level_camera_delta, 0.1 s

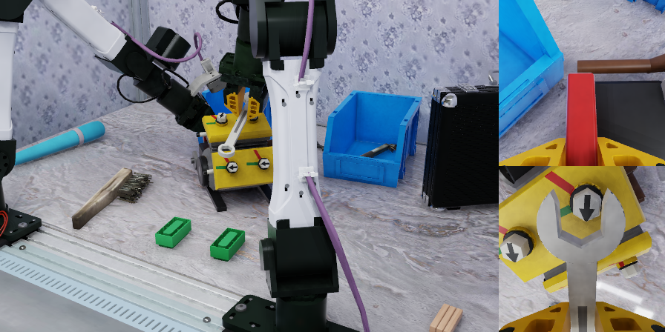R -11 333 1027, -13 97 22, 96 18 -23, 14. L -73 427 1215, 73 65 20, 26 0 -96, 16. Camera 513, 0 39 92, 100 1 0

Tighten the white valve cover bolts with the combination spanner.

R503501500499493500486 L500500500500500500484
